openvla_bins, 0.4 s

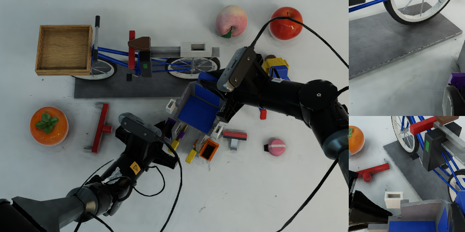R 68 -69 826, -74 -22 64, 51 -81 30, 14. L -23 26 937, 48 -54 70, 86 46 -24, 4. Camera 934, 0 -34 -94

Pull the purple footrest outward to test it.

128 128 128 128 129 128 0 120 124 129 128 128 128 0
